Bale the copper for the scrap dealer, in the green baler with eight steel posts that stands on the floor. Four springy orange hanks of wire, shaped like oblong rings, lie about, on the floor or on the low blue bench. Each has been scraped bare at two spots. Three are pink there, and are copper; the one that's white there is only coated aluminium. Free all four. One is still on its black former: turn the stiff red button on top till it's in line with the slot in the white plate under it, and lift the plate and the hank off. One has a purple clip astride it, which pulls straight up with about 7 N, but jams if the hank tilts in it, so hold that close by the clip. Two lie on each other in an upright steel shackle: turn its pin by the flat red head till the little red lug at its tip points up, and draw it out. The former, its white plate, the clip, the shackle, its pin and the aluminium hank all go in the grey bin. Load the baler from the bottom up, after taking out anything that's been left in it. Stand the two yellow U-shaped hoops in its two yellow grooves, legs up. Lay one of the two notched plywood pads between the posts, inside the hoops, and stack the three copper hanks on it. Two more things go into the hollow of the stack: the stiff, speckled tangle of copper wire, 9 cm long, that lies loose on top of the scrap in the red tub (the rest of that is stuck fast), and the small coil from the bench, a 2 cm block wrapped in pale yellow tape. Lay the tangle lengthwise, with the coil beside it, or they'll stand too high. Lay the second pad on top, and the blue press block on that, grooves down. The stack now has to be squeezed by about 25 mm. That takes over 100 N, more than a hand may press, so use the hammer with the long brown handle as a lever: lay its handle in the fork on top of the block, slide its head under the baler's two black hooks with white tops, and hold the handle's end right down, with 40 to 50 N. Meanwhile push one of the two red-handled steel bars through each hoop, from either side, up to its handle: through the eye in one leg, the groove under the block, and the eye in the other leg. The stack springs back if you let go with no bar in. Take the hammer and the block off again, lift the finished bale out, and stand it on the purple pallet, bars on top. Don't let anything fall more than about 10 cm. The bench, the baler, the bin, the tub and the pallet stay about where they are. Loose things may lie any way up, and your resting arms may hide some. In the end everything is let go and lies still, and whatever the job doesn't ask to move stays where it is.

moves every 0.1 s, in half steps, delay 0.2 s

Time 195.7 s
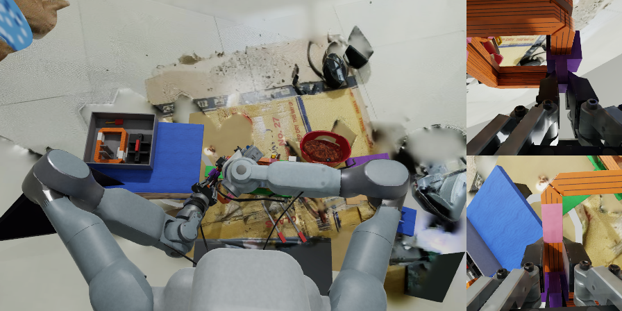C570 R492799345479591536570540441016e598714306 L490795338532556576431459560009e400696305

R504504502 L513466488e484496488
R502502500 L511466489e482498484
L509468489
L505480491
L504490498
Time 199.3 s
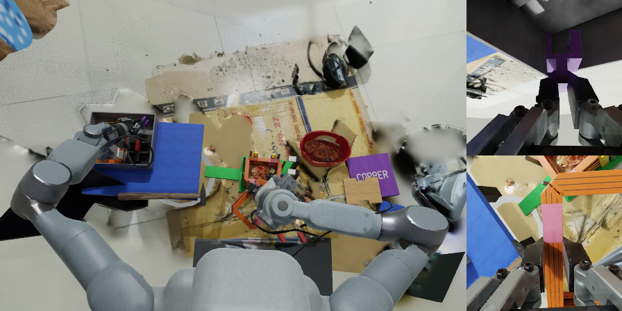C570 R516800323479591536570540441016e622729279 L417824402537571559416499554009e392701298

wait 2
L500522500
L500544500
L502546498
L500534500
L498522502
L500518500
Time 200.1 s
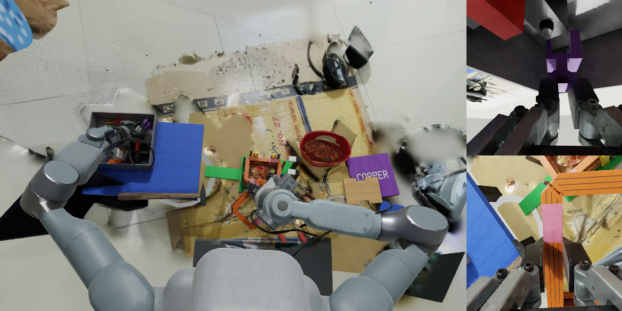C570 R516800323479591536570540441016e622729279 L417831402537571559416499554009e395706300

L500510500
hold
hold
L504500502
L504500502
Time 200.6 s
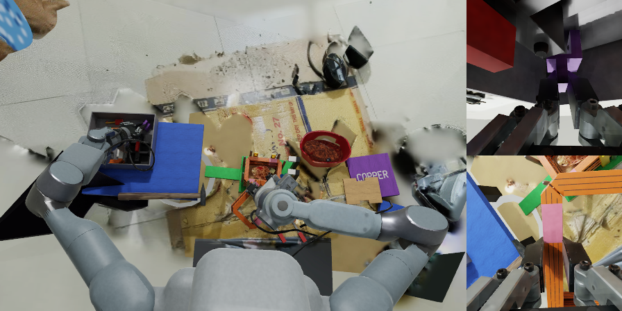C570 R516800323479591536570540441016e622729279 L417834402537571559416499554009e396709300

hold
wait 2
R491508511502488498490 L500500500498500500514
R485514522501474494490 L500500500498500500514
R482522536501460488490 L500498502500500500512
R477528545502452486490
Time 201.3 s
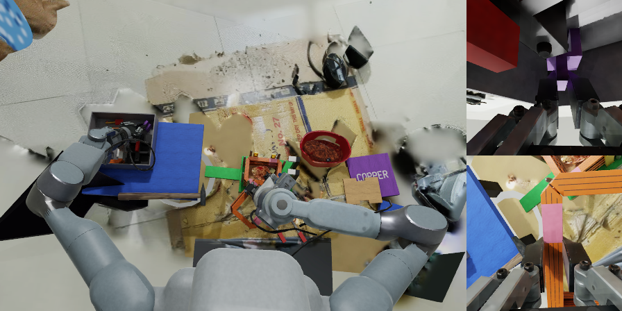C570 R515800324478591536573540444016e622729279 L417834402537572559416499554010e396709300

R480530549502452486490 L500484500
R483532546502452486490 L500468500
R491532545502452486490e470496532 L498452500
R495532543502450486490e469496530 L500444498
R501530540500450486490 L502444498
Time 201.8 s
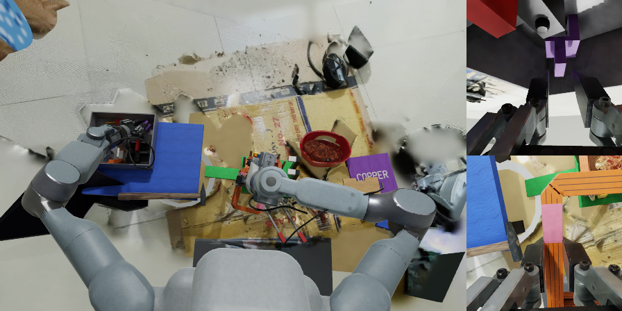C570 R508806332474593526593531482016e615726289 L417831403537572559416499554022e395706300

R505528538502452486490 L504450498
R512530535502452484490 L503474496
R514532531502450484490 L502492498
R520532530502450486490 L500502496
R525532525500452486490e443354577 L498502496
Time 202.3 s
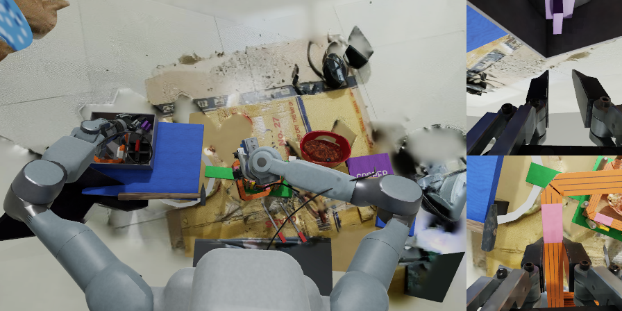C570 R507814339476596514594519530016e607723297 L417818403537571559416499554022e390697297

R542530529504450481490e420338574 L498502496
R552528532508450479490 L498502496
R557530525506450481490
R550530516502450484490e432442524
R556530513502450482490e438452518
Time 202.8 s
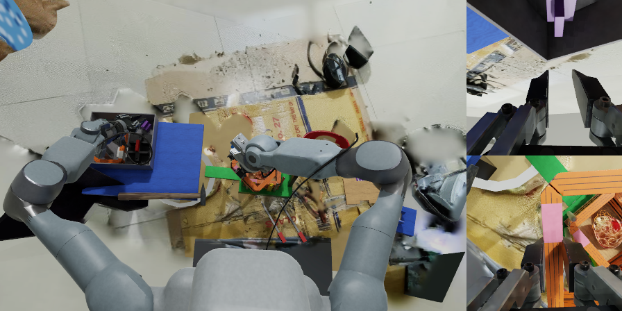C570 R512822344483599505567508574016e590695312 L417819402537572559416500554022e390697297

R560528515504450483490
R564528510502452486490
R561526507502452486490e459478507
R545518507503464488490e464482506
R535512508501476490490
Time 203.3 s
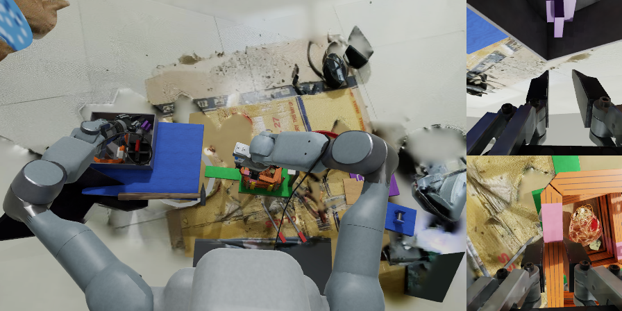C570 R525830345495600501525501597016e578686316 L417819402537572559416499554022e390697297

R519506508502488496490
R511500509
R507498507
R507498507
R507498507
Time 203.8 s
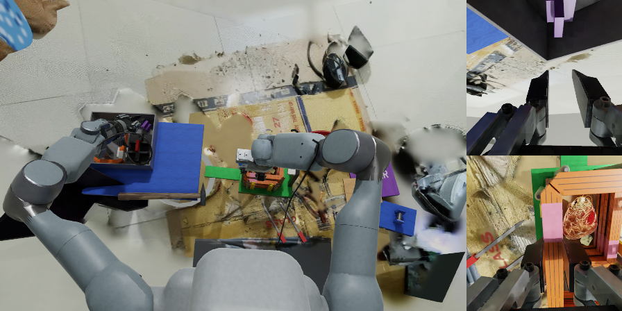C570 R530833345500600501510499600016e573685317 L417819402537572559416499554022e390697297

R507498507
R507498507
R507498507
R505498505
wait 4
R500514500
R500528500
R500536496
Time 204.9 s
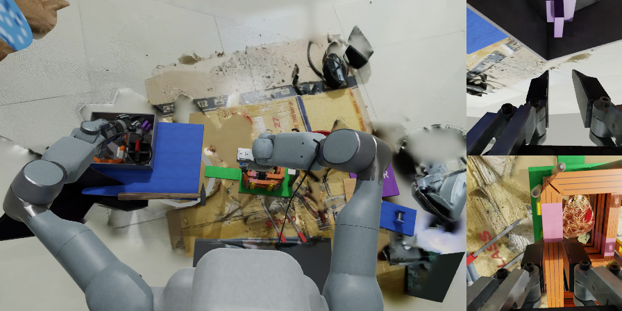C570 R530832346500600501510499600016e573684317 L417819402537572559416499554022e390697297

R497536494
R498536498
R498536498e504538500
R498534500500502500490e506540499
R498534500
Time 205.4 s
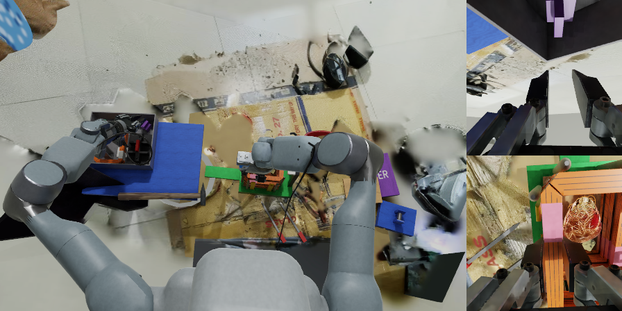C570 R530840345500600501510499600016e572691317 L417819402537572559416499554022e390697297

R498528500
R498524500
R498520500
R500518500
R500512500
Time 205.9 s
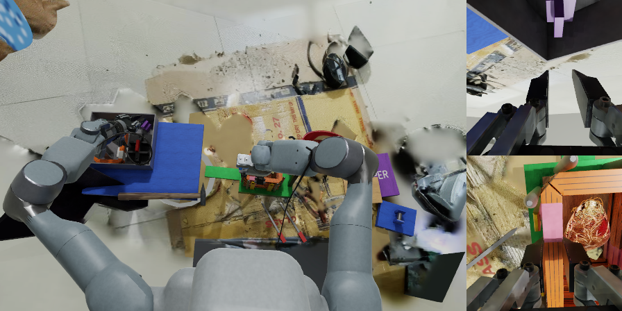C570 R530848345500600501511499599016e572698317 L417819402537572559416499554022e390697297

R498506500e508510497
Re508508499
hold
hold
hold
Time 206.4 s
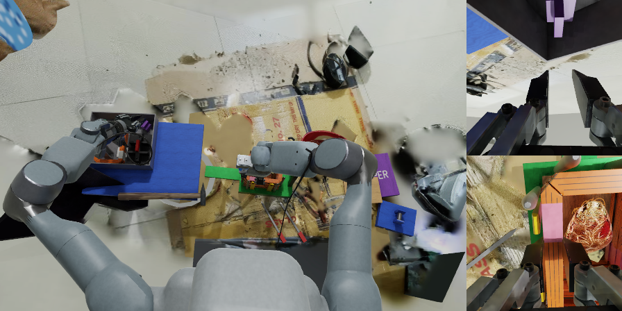C570 R530849345500600501510499599016e572700317 L417819402537572559416499554022e390697297

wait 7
R498502500500500502515
R498502500500500502515
R498502498500500500512
R497502494
R495488495
R495474495
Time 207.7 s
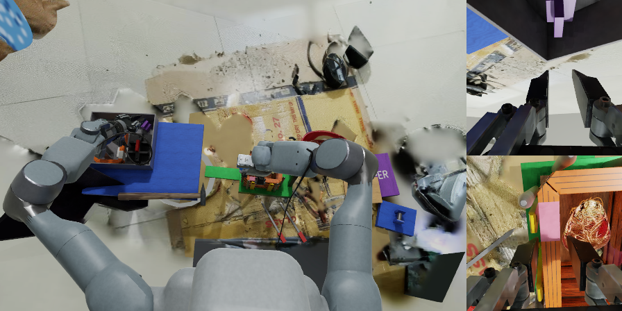C570 R531849346500600502511499599029e573700317 L417819402537572559416499554022e390697297

R496454497
R496444497
R523424493498498502540
R551410490498498502540
R586414492500498500540
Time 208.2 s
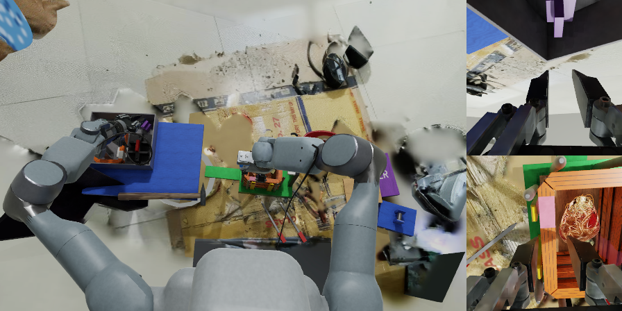C570 R531839346500600501510499599035e576691316 L417819402537572559416499554022e390697297

R595424485498494500540
R607436483498496498530
R609442489500496500517
R615456486498496500505
R623468485498496498500
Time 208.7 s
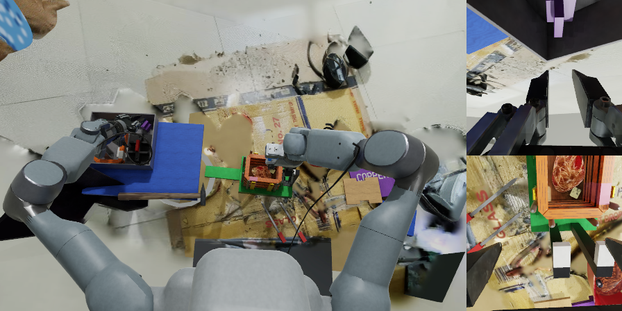C570 R555818345499600502507498600098e593672309 L417819402537572559416499554022e390697297

R625486487498496500500
R625500487498496500500
R628518491
R624530493500498500500e560532467
R622548491500496500500e557550471
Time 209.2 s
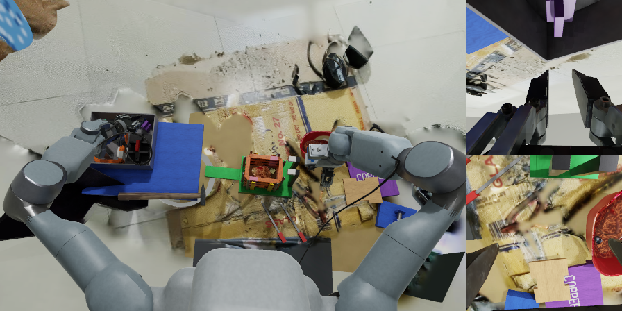C570 R586813343499600501502499600100e608665298 L417819402537572559416499554022e390697297

R616562490
R608570491498498498500
R610578493498498498500
R602586494500498498500e520586498
R602592494500498498500e518594496
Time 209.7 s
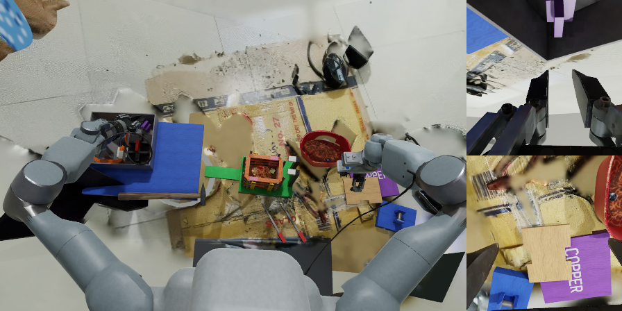C570 R615827342498600501498499600100e618677293 L417819402537572559416499554022e390697297

R590592495
R590588497500498498500
R570568500
R549548502
R523524505
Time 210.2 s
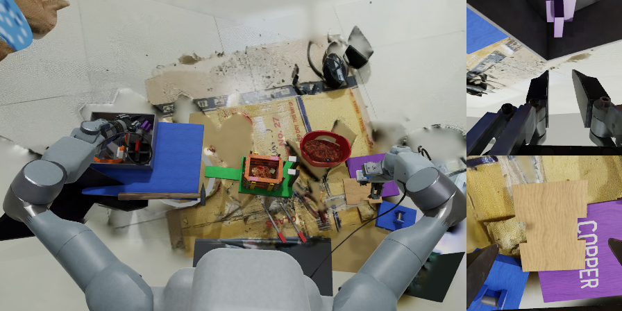C570 R639849340498600500495500600100e619698294 L417819402537572559416499554022e390697297

R506510501
R494502501
R492504499
R494504499
R494502499
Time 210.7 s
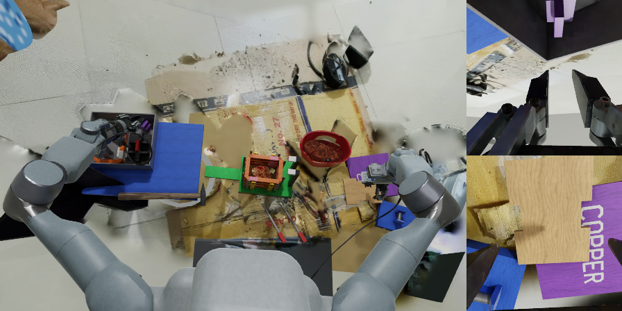C570 R644853341499600500495500600100e618706294 L417819402537572559416499554022e390697297

R494504499
R494504499
R494504499
R494504499
R494504499
R494504499
R494504499
R492524499
R492544501
R494560499
R500562500502498498500
R504556500
R502546500
